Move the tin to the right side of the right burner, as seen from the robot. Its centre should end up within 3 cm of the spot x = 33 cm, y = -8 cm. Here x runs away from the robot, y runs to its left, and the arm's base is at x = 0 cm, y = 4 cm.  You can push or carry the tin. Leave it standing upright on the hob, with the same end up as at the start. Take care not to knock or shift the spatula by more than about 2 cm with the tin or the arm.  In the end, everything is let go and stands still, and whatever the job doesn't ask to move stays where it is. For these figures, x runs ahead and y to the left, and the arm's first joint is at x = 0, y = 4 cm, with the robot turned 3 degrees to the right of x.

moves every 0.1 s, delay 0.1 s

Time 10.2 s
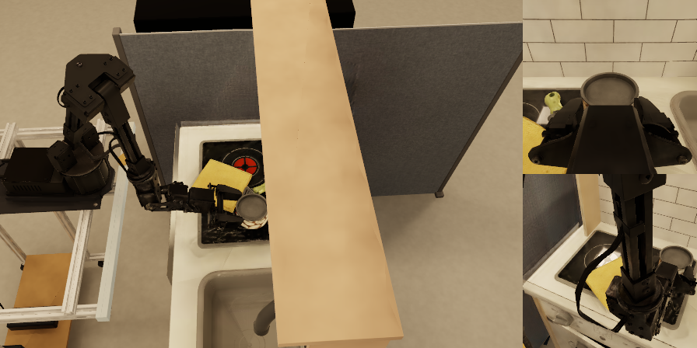C553 R493697382596528503496503600053

R500522496
R501516498
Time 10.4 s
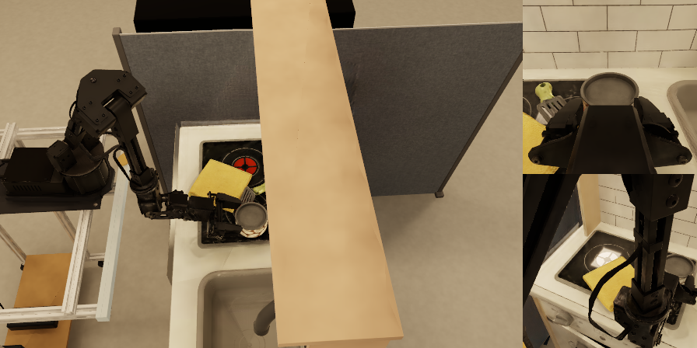C553 R493701381596528503496502600053

R501512498
R502506498
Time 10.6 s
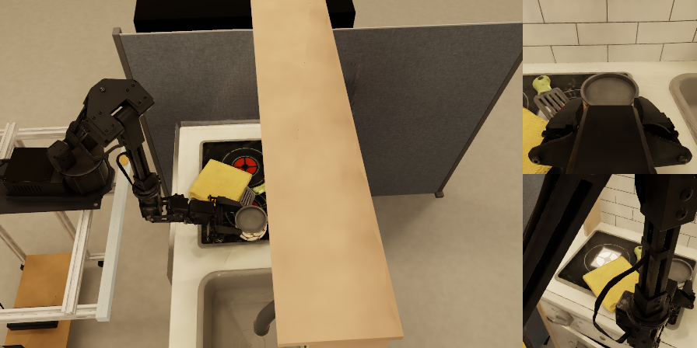C553 R493704382596528503496502600053

R502503498
R501502498
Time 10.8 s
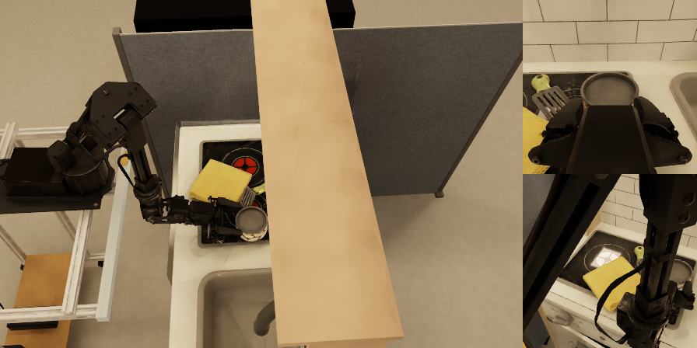C553 R493704381596527503496502600053

R501502498
R501502498
R502502498
R501501499
